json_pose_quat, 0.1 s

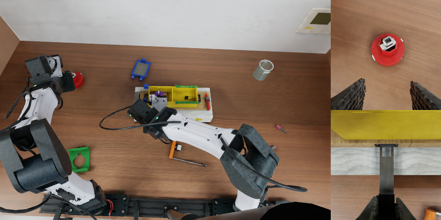R 296 54 89, 49 1 -87, 3 -100 0, 14. L 430 425 149, 68 19 -71, 28 -96 1, 43. Camera -32 33 836, 45 0 -89, 3 -100 2
{"right": {"position": [0.296, 0.054, 0.089], "rotation": [0.002, -0.967, -0.015, -0.254], "gripper": 0.014}, "left": {"position": [0.430, 0.425, 0.149], "rotation": [0.051, -0.914, -0.132, -0.379], "gripper": 0.043}}

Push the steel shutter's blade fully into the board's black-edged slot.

{"right": {"position": [0.304, 0.055, 0.090], "rotation": [0.005, -0.966, -0.014, -0.257], "gripper": 0.011}, "left": {"gripper": 0.042}}
